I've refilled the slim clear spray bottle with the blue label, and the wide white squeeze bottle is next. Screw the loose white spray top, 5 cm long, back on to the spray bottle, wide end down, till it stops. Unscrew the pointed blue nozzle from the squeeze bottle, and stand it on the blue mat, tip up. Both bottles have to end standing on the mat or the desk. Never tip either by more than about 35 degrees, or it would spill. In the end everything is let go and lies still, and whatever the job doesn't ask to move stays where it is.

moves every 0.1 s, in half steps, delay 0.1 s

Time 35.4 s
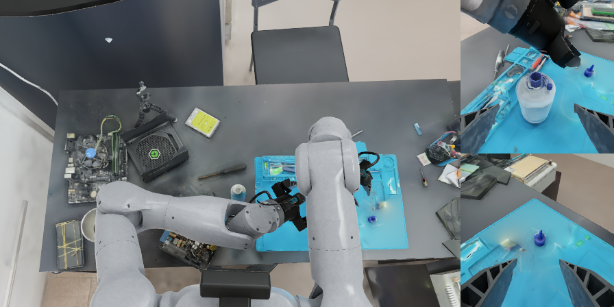C572 R597778304551567446427500431046e544670300 L554767306570559541551500414082e432724290

hold
hold
hold
hold
hold
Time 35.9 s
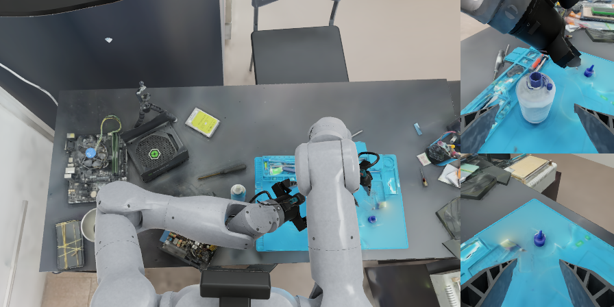C572 R597778304551567446427500431046e544670300 L554767306570559541551500414082e432724290

done
